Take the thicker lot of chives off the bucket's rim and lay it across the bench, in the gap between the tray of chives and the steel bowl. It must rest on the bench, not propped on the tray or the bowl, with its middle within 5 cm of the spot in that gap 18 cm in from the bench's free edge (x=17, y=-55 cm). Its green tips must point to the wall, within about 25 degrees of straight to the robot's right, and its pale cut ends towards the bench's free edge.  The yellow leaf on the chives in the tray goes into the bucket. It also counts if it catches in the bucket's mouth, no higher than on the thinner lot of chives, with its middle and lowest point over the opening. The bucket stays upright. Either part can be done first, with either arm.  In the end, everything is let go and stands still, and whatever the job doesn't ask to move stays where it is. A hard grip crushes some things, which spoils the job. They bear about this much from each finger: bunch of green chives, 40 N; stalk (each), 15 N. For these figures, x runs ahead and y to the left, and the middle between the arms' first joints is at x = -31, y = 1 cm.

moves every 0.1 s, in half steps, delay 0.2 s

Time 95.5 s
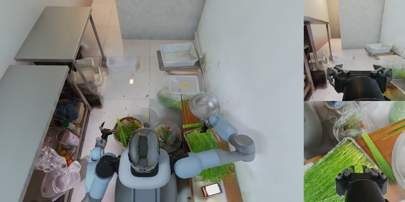C560 R622846363494600502547501588024e631725285 L416815382516527595599501484104e410785220

R519492435506552500500
R527504425502546500500
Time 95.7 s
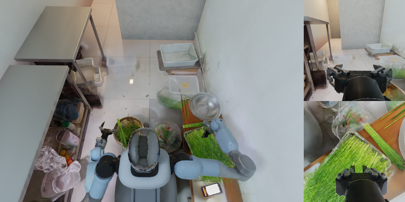C560 R623848355494600504563501578023e630743267 L416815382516527595599501484104e410785220

R523518420500542500500e514342488
R522530447497532495500e530326536
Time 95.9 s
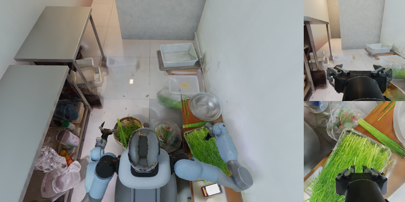C560 R625848349494600506572500569023e628748258 L416815382516527595599501484104e410785220

R511548460494522493500e530364561
R498548466493514496500e516426549
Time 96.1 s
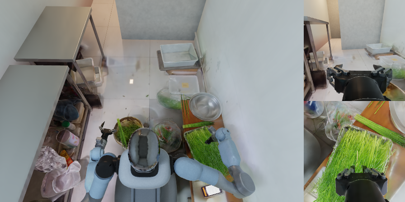C560 R629848344495599509581499559023e628738255 L416815382516527595599501484104e410785220

R500526473491502498500
R500502498
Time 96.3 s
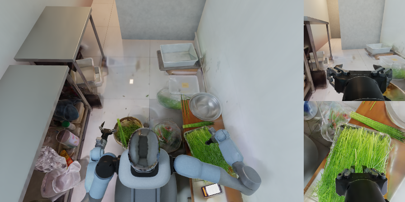C560 R629854340497600506584499554023e630729258 L416815382516527595599501484104e410785220

R497498505
hold
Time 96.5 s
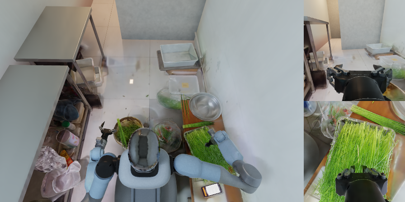C560 R629854339497600505584500554023e631728260 L416815382516527595599501484104e410785220

hold
hold
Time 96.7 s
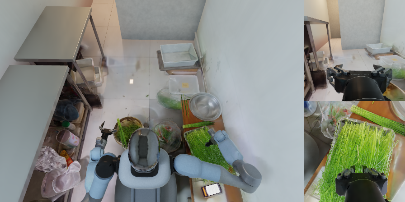C560 R629854340497600505584500554023e631728260 L416815382516527595599501484104e410785220

hold
R499506502
R500512502
R504512501
R506512500500498500500
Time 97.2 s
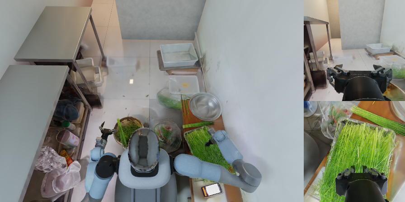C560 R628855340496600505584500554023e631728261 L416815382516527595599501484104e410785220

R505514503
R506514499
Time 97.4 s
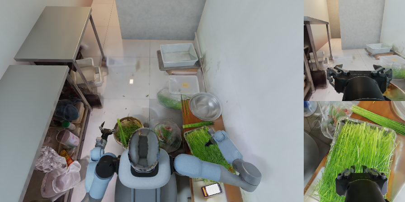C560 R629856340496600505584500555023e631728262 L416815382516527595599501484104e410785220

R504514499
R504516499e502490518
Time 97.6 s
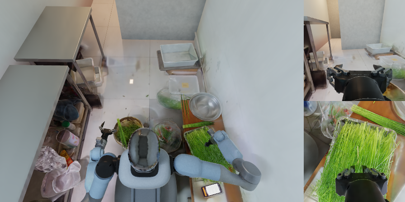C560 R629857340496600505583500555023e631728263 L416815382516527595599501484104e410785220

R502514500e502488518
R506512499
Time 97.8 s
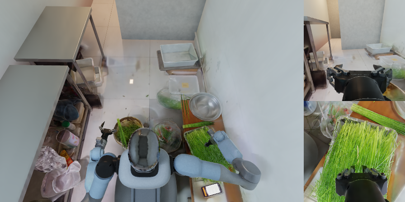C560 R629859340496600505583501555023e632727265 L416815382516527595599501484104e410785220

R504514499
R502512501
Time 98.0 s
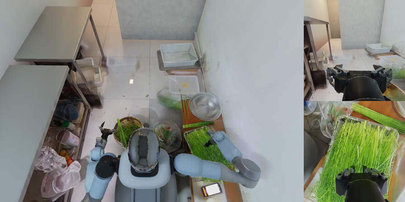C560 R629860340496600505583501555023e632727266 L416815382516527595599501484104e410785220

R501514498
R500500500
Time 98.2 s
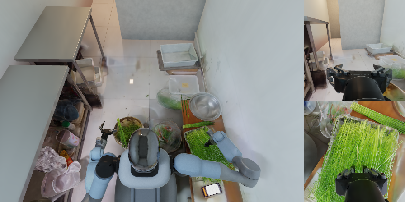C560 R629861340496600505583500555023e632727267 L416815382516527595599501484104e410785220

R500500500
hold
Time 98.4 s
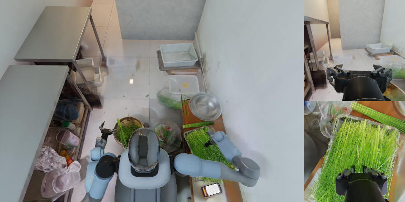C560 R629862340496600505583500555023e632727267 L416815382516527595599501484104e410785220

hold
hold
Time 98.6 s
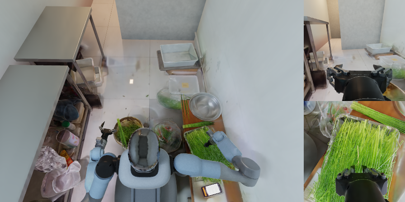C560 R629862340496600505583500555023e632727267 L416815382516527595599501484104e410785220

R500502500500500500495
R500502500500500500495
R502500500500500500490
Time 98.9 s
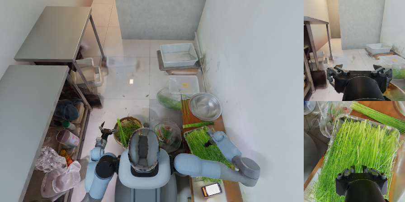C560 R629862340496600505583500555022e632727267 L416815382516527595599501484104e410785220

R502500501500500500490
R502500501500500500491
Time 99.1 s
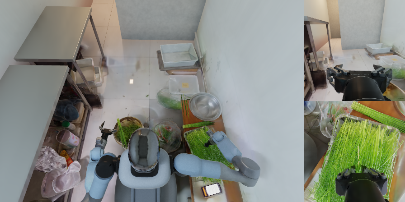C560 R629862340496600505583501555018e632727267 L416815382516527595599501484104e410785220

R504500501500500500493
R504500501500500500495
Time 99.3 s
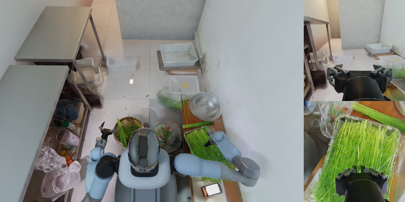C560 R628862340496600505583501555011e632727267 L416815382516527595599501484104e410785220

R504500499500500500495
R502500500500500500495
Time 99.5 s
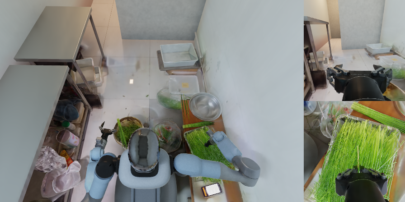C560 R629862340495600505583501555005e632727268 L416815382516527595599501484104e410785220

R500500500500500500495
R498500500500500500495
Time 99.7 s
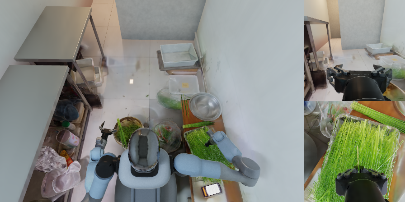C560 R629862340496600505583501555005e632727268 L416815382516527595599501484104e410785220

R498500500500500500505
R500482500
R500464500
R493446506
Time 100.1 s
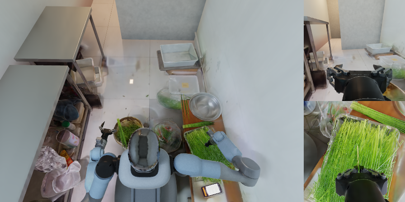C560 R629861340496600505583501555005e632727266 L416815382516527595599501484104e410785220

R485436508
R478444512
